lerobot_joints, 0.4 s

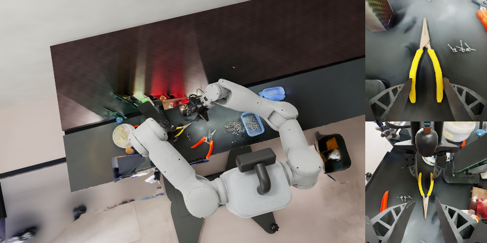R joints -34 -73 25 -83 4 36 72, 377 133 142, -16 55 -82, 96 29 0, 35. L joints 157 64 -85 -101 -85 -24 -11, 350 225 19, 13 -43 -89, -96 -29 0, 49. Camera 47 249 1413, 25 -6 -97, -25 -97 0
{"right_j1.pos": -33.6, "right_j2.pos": -73.0, "right_j3.pos": 24.7, "right_j4.pos": -83.4, "right_j5.pos": 3.5, "right_j6.pos": 36.2, "right_j7.pos": 72.0, "right_grip.pos": 43, "left_j1.pos": 157.3, "left_j2.pos": 63.6, "left_j3.pos": -84.7, "left_j4.pos": -100.8, "left_j5.pos": -84.9, "left_j6.pos": -23.6, "left_j7.pos": -11.5, "left_grip.pos": 60}

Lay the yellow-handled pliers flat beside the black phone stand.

{"right_j1.pos": -30.9, "right_j2.pos": -71.0, "right_j3.pos": 23.9, "right_j4.pos": -85.0, "right_j5.pos": 6.7, "right_j6.pos": 37.2, "right_j7.pos": 72.2, "right_grip.pos": 44, "left_j1.pos": 158.3, "left_j2.pos": 63.6, "left_j3.pos": -85.1, "left_j4.pos": -100.1, "left_j5.pos": -84.9, "left_j6.pos": -23.6, "left_j7.pos": -11.3, "left_grip.pos": 77}
